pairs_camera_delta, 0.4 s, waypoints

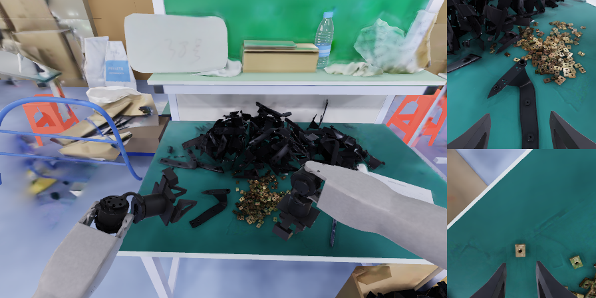R 209 238 670, 1 80 60, -75 -39 53, 27. L -104 143 650, 71 -2 70, 60 53 -60, 54. Base. Camera 634, 0 -79 -61

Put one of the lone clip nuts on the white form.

R: position x=-2 y=+15 z=+10 rotation rx=+0.2 ry=-1.0 rz=-0.4 grip=+1 | L: position x=+0 y=+0 z=+0 rotation rx=-0.5 ry=+0.3 rz=+0.2 grip=+1
